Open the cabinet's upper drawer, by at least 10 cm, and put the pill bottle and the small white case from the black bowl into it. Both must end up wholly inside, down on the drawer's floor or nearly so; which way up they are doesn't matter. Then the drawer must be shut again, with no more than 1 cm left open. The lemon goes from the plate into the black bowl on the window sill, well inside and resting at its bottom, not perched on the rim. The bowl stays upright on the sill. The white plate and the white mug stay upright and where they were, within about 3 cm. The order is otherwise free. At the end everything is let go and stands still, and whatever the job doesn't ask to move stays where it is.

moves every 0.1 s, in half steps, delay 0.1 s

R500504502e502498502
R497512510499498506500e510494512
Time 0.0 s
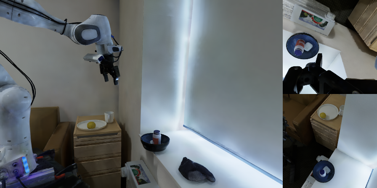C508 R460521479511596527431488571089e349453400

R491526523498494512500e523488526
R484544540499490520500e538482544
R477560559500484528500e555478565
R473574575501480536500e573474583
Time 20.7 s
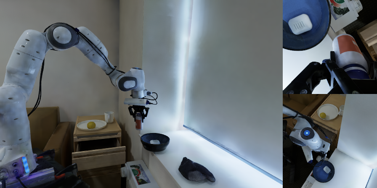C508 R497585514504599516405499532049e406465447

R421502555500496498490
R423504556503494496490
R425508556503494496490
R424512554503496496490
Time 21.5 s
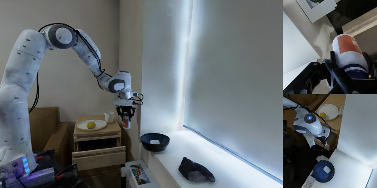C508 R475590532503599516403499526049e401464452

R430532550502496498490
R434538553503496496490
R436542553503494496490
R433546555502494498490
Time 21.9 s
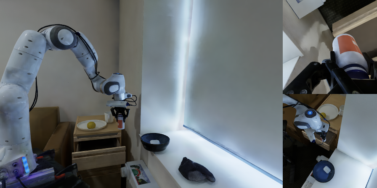C508 R464594540503599516403500523049e399464456

R433548555
R435546555504496499490
R437550556504496499490
R440552554504494499490
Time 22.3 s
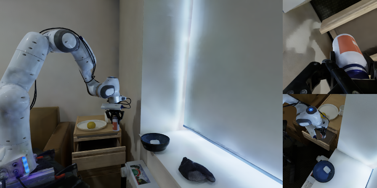C508 R453601547503599516402500520049e399467461

R442554552
R448564549502496498490
R457572548
R465576545502496498490
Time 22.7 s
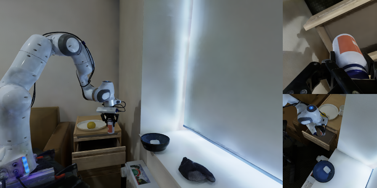C508 R443609554502599516401500517049e399470466

R478584543
R486592538
R493596535
R500600530
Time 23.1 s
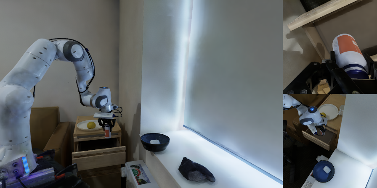C508 R437621558502599516401500515049e400477473

R504602529
R508602525
R510602526
R511602524
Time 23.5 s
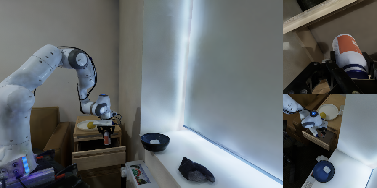C508 R435635559502599516401500515049e402487480

R511598524
R511574524
R511564522
R511554522
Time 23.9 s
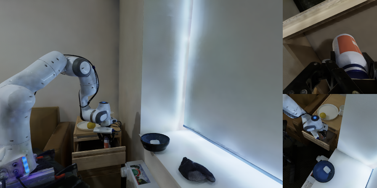C508 R435648560502599516401499515049e405497485

R511548520
R512542518
R510538516
R510532516
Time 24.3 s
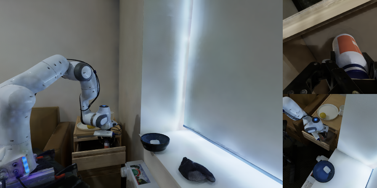C508 R435654561502599516401499515049e405502488

R510528516
R508526513
R508526513
R508524511
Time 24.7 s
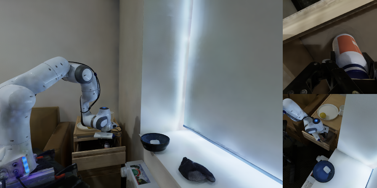C508 R436658562502599516401499515049e406506489

R508518511
R508512511
R508508511504502499529
R508506511504502499529
